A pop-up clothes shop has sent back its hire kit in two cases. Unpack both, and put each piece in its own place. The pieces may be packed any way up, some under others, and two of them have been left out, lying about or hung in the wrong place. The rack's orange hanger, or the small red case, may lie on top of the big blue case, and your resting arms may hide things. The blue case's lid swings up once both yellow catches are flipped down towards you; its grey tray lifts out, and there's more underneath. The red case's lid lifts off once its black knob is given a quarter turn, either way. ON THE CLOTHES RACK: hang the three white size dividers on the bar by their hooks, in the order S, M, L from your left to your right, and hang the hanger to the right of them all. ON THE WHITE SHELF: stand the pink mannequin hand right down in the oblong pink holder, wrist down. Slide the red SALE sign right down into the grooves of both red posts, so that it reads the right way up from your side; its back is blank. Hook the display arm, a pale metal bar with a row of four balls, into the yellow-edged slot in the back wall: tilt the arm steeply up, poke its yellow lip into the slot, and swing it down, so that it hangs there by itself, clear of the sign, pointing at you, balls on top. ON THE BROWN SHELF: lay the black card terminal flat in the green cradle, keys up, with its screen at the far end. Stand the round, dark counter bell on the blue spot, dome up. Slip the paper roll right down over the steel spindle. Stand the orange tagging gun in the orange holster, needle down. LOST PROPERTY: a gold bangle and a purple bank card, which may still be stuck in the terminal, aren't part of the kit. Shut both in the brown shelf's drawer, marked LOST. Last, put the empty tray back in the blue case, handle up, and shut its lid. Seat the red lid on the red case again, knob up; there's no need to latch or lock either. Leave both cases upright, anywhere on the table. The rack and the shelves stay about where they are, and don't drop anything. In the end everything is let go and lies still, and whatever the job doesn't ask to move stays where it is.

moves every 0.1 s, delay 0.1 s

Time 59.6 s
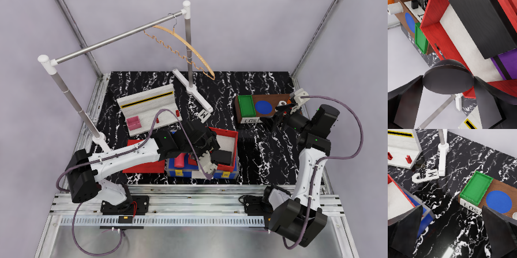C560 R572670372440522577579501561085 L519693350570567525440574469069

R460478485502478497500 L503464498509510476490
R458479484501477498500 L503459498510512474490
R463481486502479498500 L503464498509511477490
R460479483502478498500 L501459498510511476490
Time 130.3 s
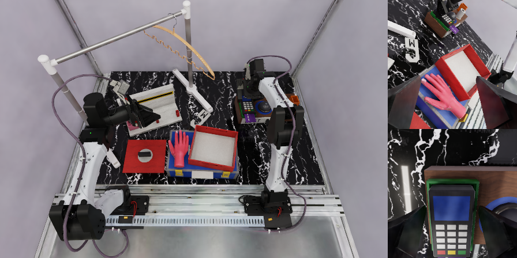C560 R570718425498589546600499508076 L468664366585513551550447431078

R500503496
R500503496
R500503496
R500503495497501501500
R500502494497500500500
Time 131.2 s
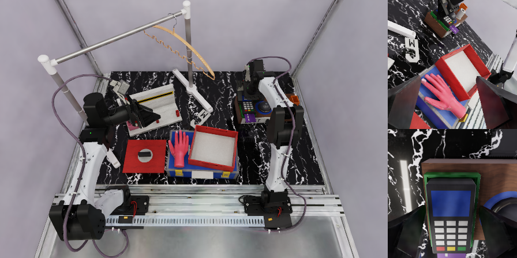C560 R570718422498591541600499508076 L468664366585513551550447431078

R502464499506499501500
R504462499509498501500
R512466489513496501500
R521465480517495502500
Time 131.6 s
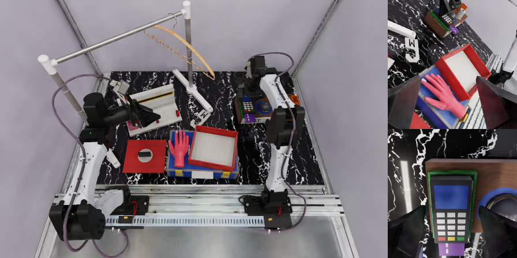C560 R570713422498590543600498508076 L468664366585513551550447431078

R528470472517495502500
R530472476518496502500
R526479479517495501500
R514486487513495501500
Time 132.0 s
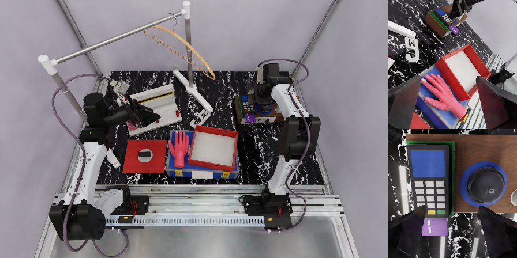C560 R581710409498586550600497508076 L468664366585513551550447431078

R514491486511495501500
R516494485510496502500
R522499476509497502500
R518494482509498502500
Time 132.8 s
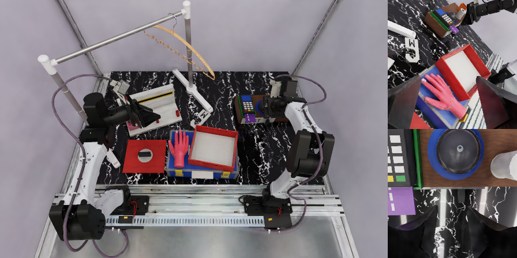C560 R594716396499584554600498505040 L468664366585513551550447431078

R508503502507499501500
R502503505508498501500
R501502506507498501500
R501501505506498501500
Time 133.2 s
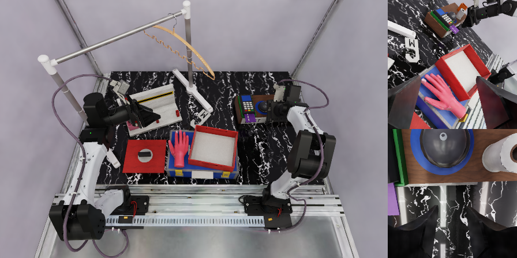C560 R597719395500584555600498503040 L468664366585513551550447431078

R500501504505498501500
R498503503504497501500
R497507500502497502500
R497508499501497502500
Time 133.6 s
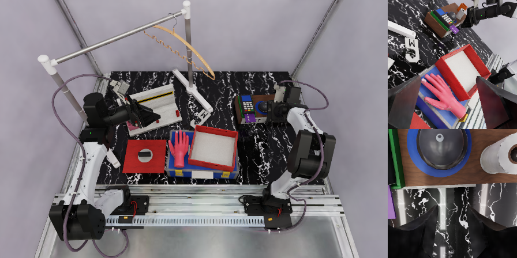C560 R598720396501583556600497503040 L468664366585513551550447431078

R497508500501498502500
R497508500501498502500
R497506500501498502500
R497504500502498502500
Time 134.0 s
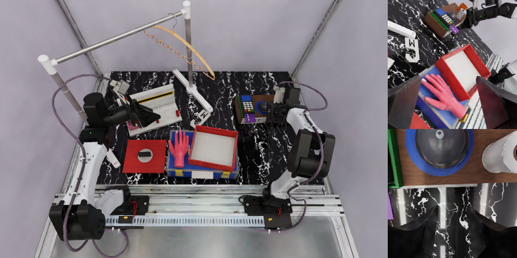C560 R598722396500583555600498503040 L468664366585513551550447431078

R497502501502498502500
R497502501502498502500
R497502501502498502500
R497502501502498502500
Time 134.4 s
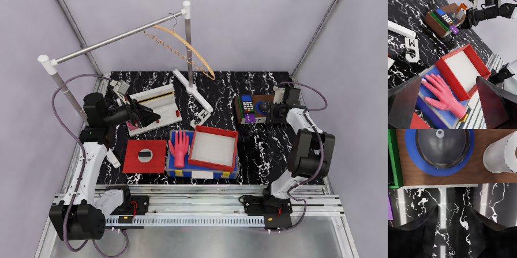C560 R597722396500583556600498504040 L468664366585513551550447431078

R498501500
hold
R500497501
R500497501
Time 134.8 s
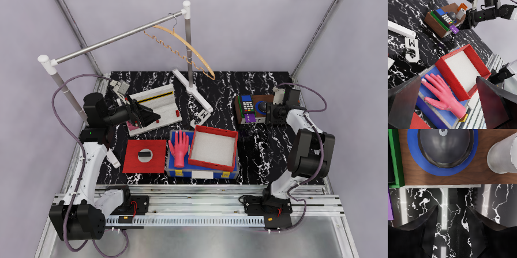C560 R597723396497582556600500505040 L468664366585513551550447431078

R500498500
R501498500
R501498500
R501498500
R500498500
R500498500
R500498500
R500498500
R500498500
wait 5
R501502504501500499500
R501507507502499499500
R501511508
R501515507
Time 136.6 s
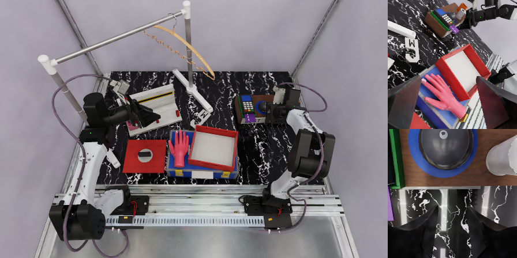C560 R597722397498581559600499505040 L468664366585513551550447431078

R500520505
R500524504
R499526504
R499526503497499500500
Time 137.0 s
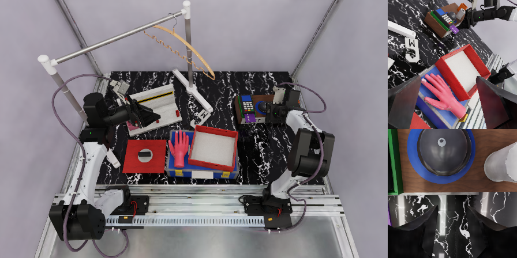C560 R597724398498580560600499505040 L468664366585513551550447431078

R499523503
R499522501497500500500
R499522500496500500500
R499523498496500500500
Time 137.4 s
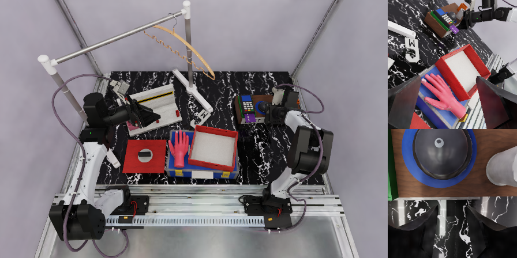C560 R597727399498580560600499505040 L468664366585513551550447431078

R499521498496500500500
R499518498496500500500
R499516499496500500500
R499515499497500500500
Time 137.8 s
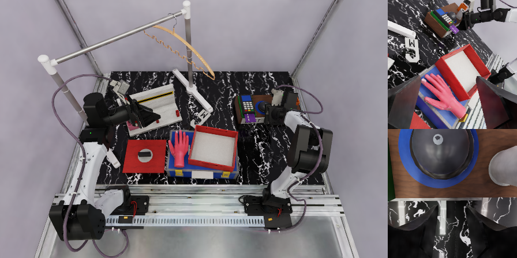C560 R597728399498581559600499505040 L468664366585513551550447431078

R499515499497500500500
R499514499497500500500
R499513499497500500500
R499509498
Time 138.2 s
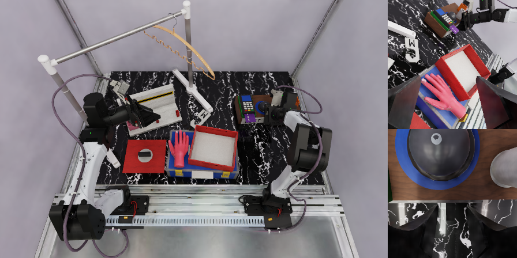C560 R597731399497582558600499505040 L468664366585513551550447431078

R500504499
hold
hold
hold
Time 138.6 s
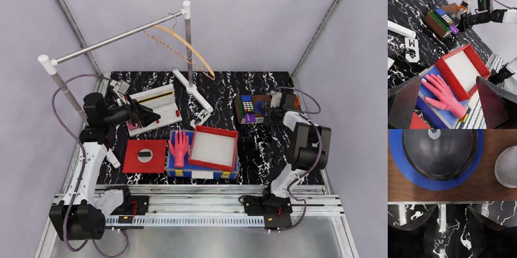C560 R597732399498582557600499505040 L468664366585513551550447431078

R500500500500500500469
R500500500500500500469
R499500500500500500478
R500500499500500500495
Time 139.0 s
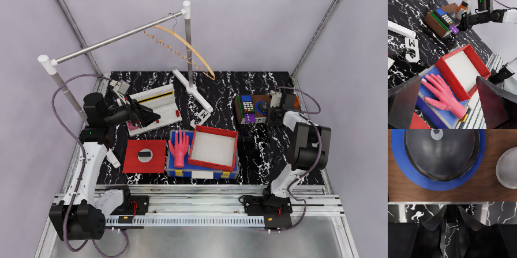C560 R597732399497582557600499506013 L468664366585513551550447431078

R500500500500500500495
R500500500500500500495
R500500500500500500504
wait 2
R500499500
R500499493
R501499486
R501500474
R502500462499499500500
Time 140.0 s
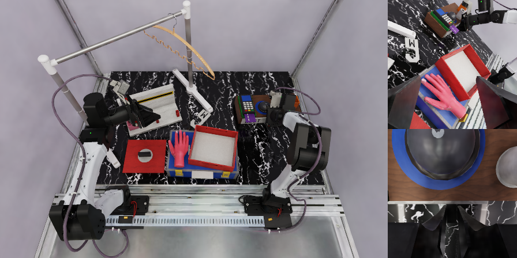C560 R597732397498581559600498506014 L468664366585513551550447431078

R501501455497499501500
R501501457496499502500
R500501465496499502500
R500501469496499502500
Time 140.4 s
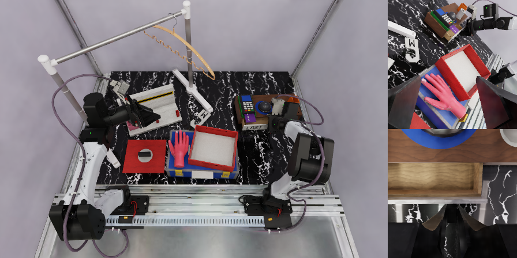C560 R598732387498581559600497506014 L468664366585513551550447431078

R500501471496499502500
R500501473496499502500
R500501475496499502500
R499501478496499502500
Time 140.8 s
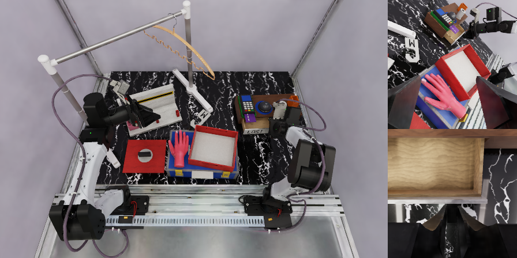C560 R598732382498581559600498507013 L468664366585513551550447431078

R499501481497500502500
R500501481497500502500
R500501481497500502500
R500501480497501502500
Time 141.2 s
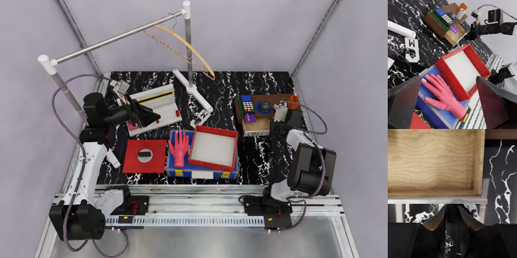C560 R598732379498581559600497507013 L468664366585513551550447431078

R500501483497501502500
R500501486497501502500
R500501489497500502500
R500501490497501502500
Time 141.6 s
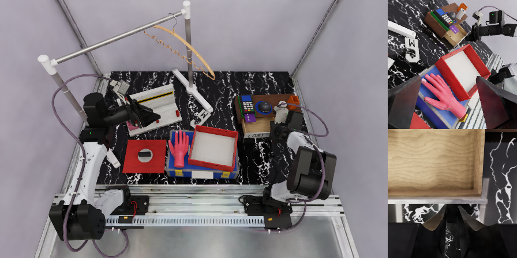C560 R598732377498581559600498507013 L468664366585513551550447431078

R500501491497501502500
R500500493
R499500496
R499500498
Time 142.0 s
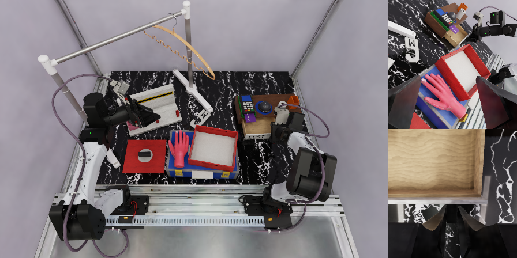C560 R598732375497582557600499506013 L468664366585513551550447431078

hold
hold
hold
R499500500500500500522
R499500500500500500522
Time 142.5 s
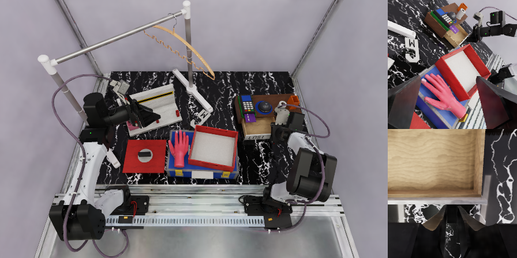C560 R598732374497582556600499506017 L468664366585513551550447431078

R500500501500500500518
R501497505
R502496507503500499500
R502496507503500499500
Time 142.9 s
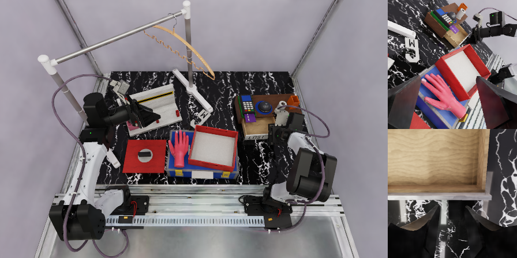C560 R598733373497584554600500506035 L468664366585513551550447431078

R502496507503500499500
R501497505
R500499503501500499500
R499495498499499500500
R499491493
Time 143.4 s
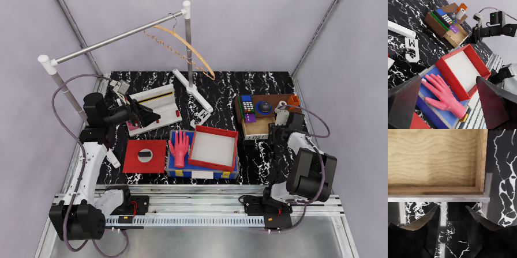C560 R598733373497583555600500506035 L468664366585513551550447431078

R500485491498500500500
R499478492
R499475495499501500500
R499473498498502500500
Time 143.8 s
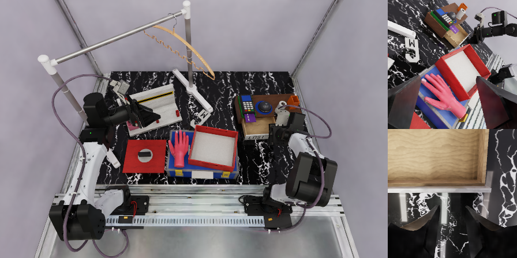C560 R597729371497584555600500506035 L468664366585513551550447431078

R492473505497504500500
R484473511495505500500
R476474518495504500500
R472476522494503500500
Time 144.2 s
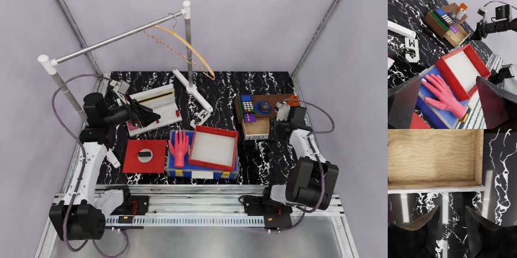C560 R594720375498584555600500504035 L468664366585513551550447431078

R474483521493503500500
R475486520493503500500
R475485521493502499500
R474483523494502499500
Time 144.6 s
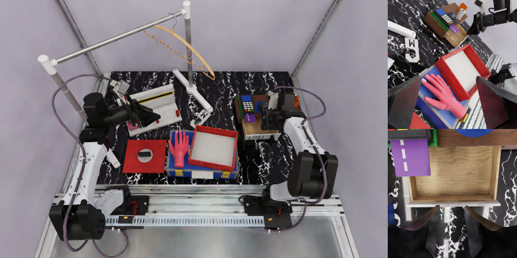C560 R585714383497585553600501504035 L468664366585513551550447431078

R474482525495502499540
R477484522496502499540
R482488518496502499529
R489493511496502499500
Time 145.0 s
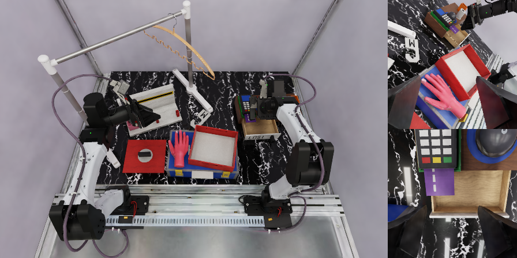C560 R576707393497586552600501505074 L468664366585513551550447431078

R491499510497501498500
R493503509498501498500
R492504511
R493503512
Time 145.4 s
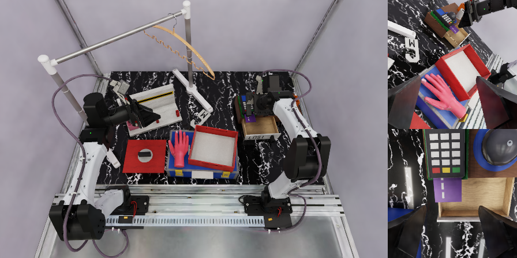C560 R573707395497586551600501505075 L468664366585513551550447431078

R494501513
R496503510
R497505507500500499500
R498508505
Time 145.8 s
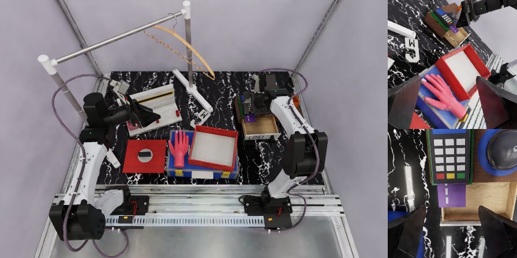C560 R572708397497587550600501504075 L468664366585513551550447431078

R498509505500499499500
R498509504
R499510502
R499511501497499498500
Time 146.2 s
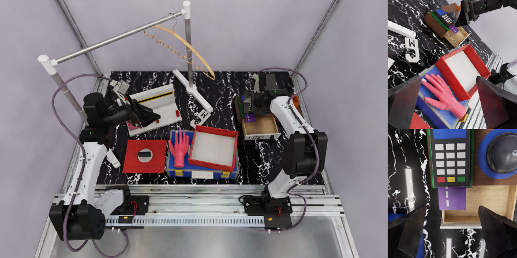C560 R572707398497586551600501504075 L468664366585513551550447431078

R499510500497499498500
R499510500497499499500
R499508500
R499507500
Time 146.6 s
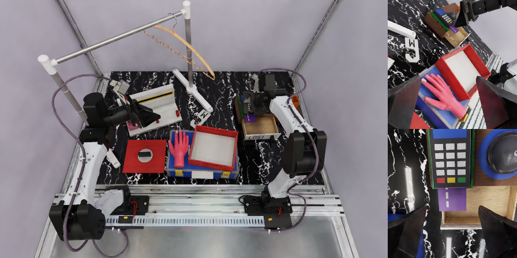C560 R572709398497586550600501504075 L468664366585513551550447431078

R499504500
hold
hold
hold
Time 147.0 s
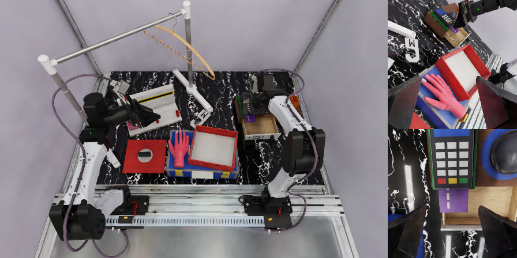C560 R571710398497587549600500505075 L468664366585513551550447431078

hold
R501504503502498498500
R500509505503497498500
R500513505503497498500
R500516502501497498500
R500515503
R500514503
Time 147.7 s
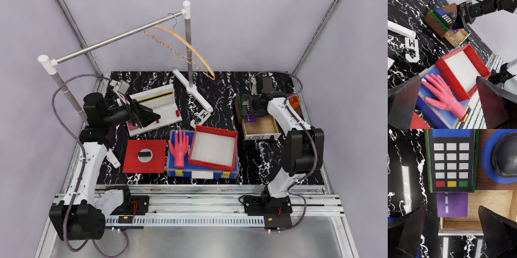C560 R571714399498586550600499507075 L468664366585513551550447431078

R499514503
R499513502
R499511502
R500510501
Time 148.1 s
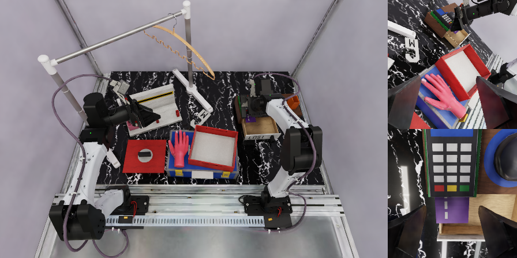C560 R571717399498586550600498507075 L468664366585513551550447431078

R500511499500499500500
R500511498499499500500
R500509498
R500506499
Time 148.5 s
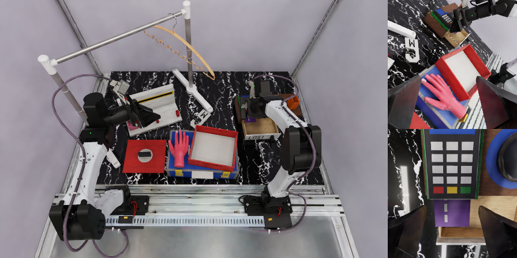C560 R571720399498587550600498508075 L468664366585513551550447431078

R500504499
R500504499
R500504499
R500503499
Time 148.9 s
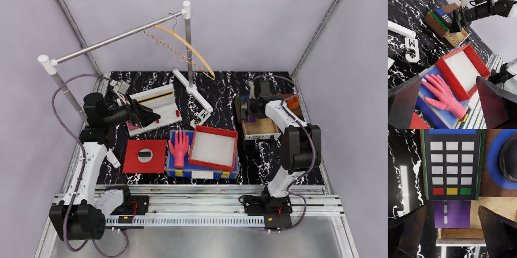C560 R571720399498587550600498508075 L468664366585513551550447431078

hold
hold
hold
R500501500500500500461
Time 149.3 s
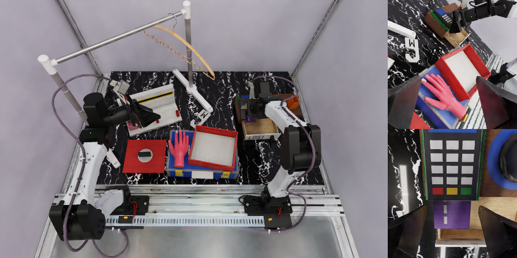C560 R571720399498587550600498508075 L468664366585513551550447431078

R500501500500500500461
R500501500500500500472
R500500500500500500487
R500500500500500500487
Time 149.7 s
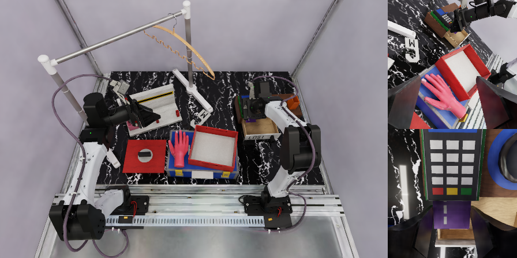C560 R571721399498587550600498508050 L468664366585513551550447431078

R500500500500500500487
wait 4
R500500497
R500500494
R501500491
R501500488
R501500485
R501500482
